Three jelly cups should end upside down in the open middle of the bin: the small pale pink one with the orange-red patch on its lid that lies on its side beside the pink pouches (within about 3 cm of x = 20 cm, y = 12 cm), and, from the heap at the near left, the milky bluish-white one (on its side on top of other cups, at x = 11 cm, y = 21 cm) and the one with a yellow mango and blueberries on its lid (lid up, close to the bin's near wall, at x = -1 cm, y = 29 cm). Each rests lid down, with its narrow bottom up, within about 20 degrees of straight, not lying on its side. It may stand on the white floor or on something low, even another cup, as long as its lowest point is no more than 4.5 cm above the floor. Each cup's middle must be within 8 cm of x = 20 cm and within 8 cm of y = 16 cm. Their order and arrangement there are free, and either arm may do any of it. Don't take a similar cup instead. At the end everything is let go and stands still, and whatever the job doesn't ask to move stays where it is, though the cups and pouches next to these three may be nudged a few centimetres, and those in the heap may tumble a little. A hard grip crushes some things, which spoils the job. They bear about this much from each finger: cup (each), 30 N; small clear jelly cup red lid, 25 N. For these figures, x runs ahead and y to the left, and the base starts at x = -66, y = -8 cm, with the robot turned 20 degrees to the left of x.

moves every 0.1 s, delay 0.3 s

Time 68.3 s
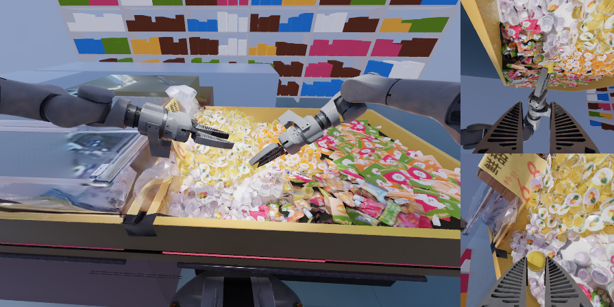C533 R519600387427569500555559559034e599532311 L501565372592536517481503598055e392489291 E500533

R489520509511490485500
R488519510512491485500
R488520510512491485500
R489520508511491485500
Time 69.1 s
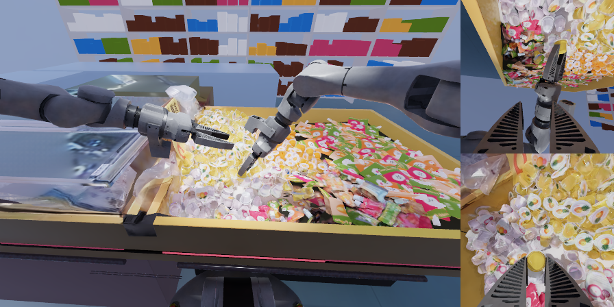C533 R510614395460591511553513584034e586528318 L501565372592536517481503598055e392490291 E500533

R498536502504497494500 L499503500
R499538501502498497500
R501537501
R502525501
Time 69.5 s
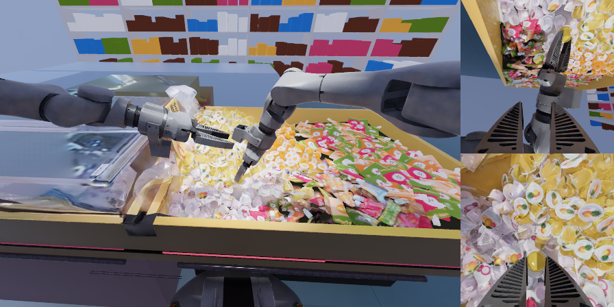C533 R507625396471594517547499588034e580531320 L500565372592536517481503598055e392490290 E500533

R503521501
R503521502
R503522501
R502516501
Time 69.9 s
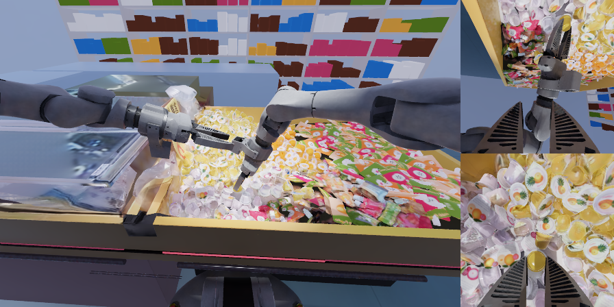C533 R507634396471594516546499589034e579536320 L501565372592536517481503598055e392490291 E500533

R503513502
R503513502
R503512502
R503511502
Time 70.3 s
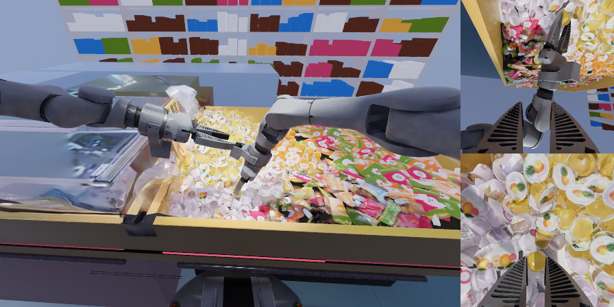C533 R507640396471594516547499588034e578539319 L501565372592536517481503598055e391490291 E500533

R503510502
R502510501
R502509501
R503509502
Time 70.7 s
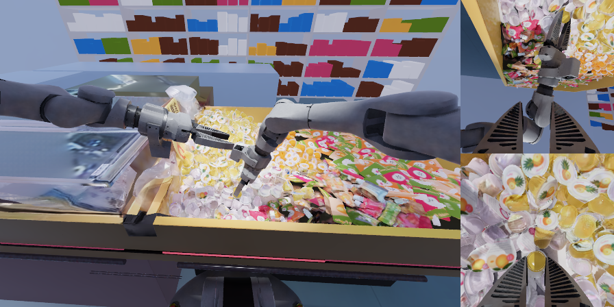C533 R507642396471594516547499588034e577540319 L501565372592536517481503598055e391490291 E500533

R504508502
R503506502
R503504502
R503504502
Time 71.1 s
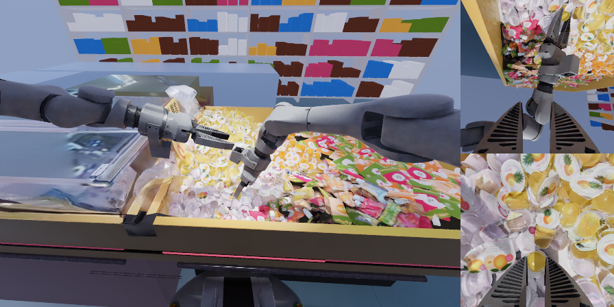C533 R507644396471594516547499588034e577541319 L501565372592536517481503598055e391490291 E500533

R503504501
R503504501
R502502501
R501501501
hold
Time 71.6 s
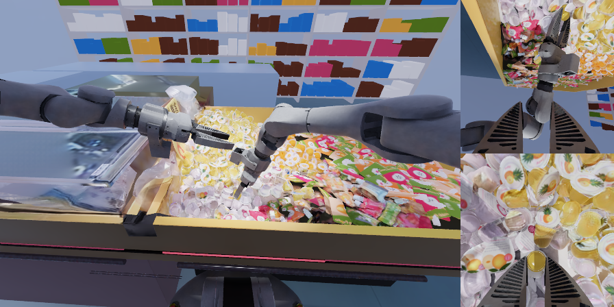C533 R507645396472594517547498589034e577542319 L501565372592536517481503598055e391490291 E500533

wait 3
R500500500500500500508
R500500500500500500508
R500500500500500500506
hold
hold
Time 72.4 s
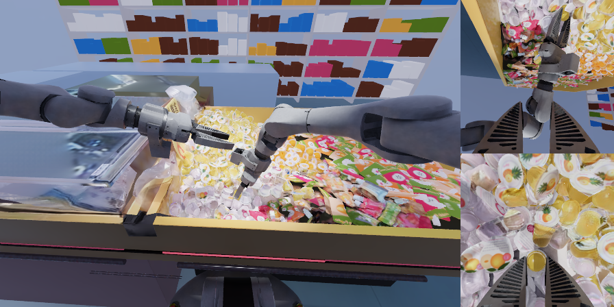C533 R507645396472594517547498588040e577542319 L501565372592536517481503598055e391490291 E500533

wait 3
R500485500
R500470500
R501457500
R501451499
R504446497
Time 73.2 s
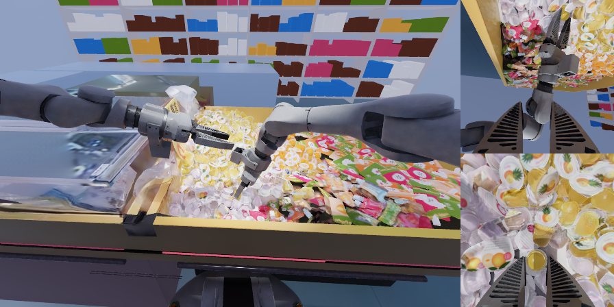C533 R508641396473595517546498589041e578539319 L501565372592536517481503598055e391490291 E500533

R506442497
R507437496
R508435495
R504458497e507482498
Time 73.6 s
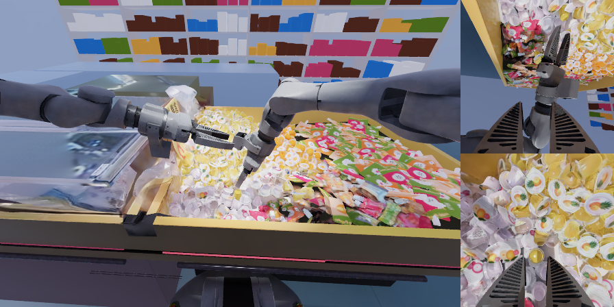C533 R510623395473595517546498589041e582529320 L501565372592536517481503598055e391490291 E500533

R500482500
R500498498
R500499497
R500499498
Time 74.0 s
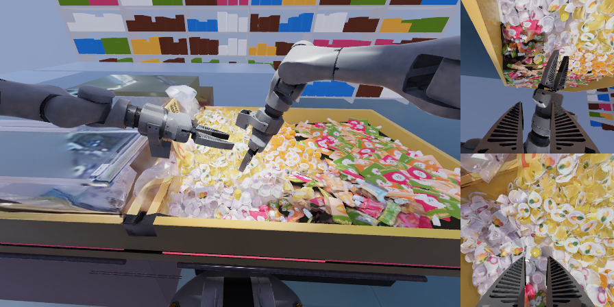C533 R512607395472594518547497588041e585521319 L501565372592536517481503598055e391490291 E500533

R499498498
R499498499
hold
hold
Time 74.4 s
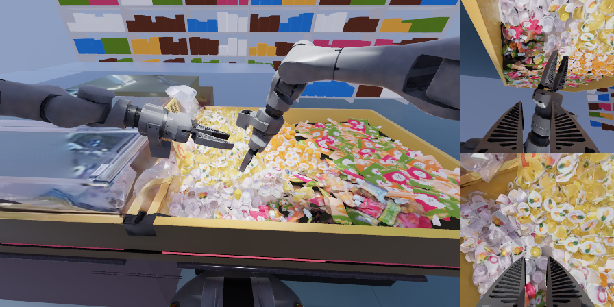C533 R512607394472595517547498588041e585521319 L501565372592536517481503598055e391490291 E500533

hold
hold
hold
hold
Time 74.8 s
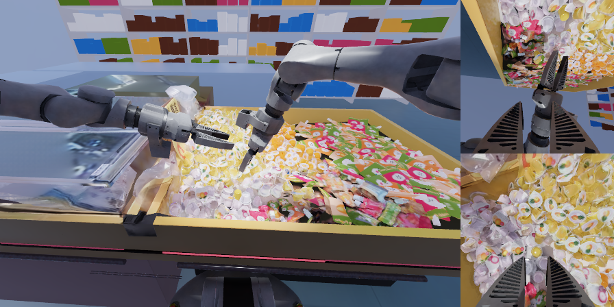C533 R512606394472595517547498588041e585521319 L501565372592536517481503598055e391490291 E500533

hold
hold
hold
hold
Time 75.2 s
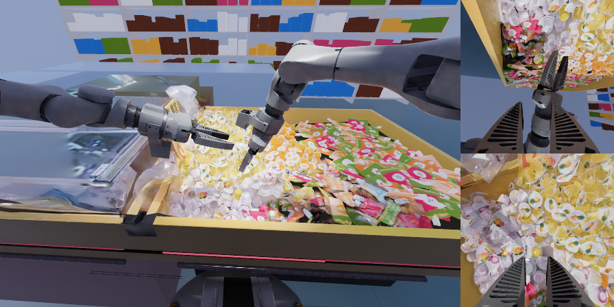C533 R512606394472595517547498588041e585521319 L501565372592536517481503598055e391490291 E500533

hold
hold
hold
hold
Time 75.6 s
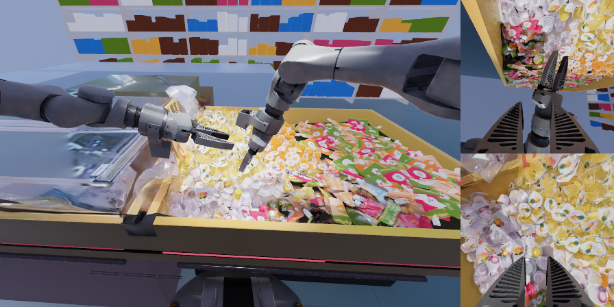C533 R512606394472595517547498588041e585521319 L501565372592536517481503598055e391490291 E500533

done
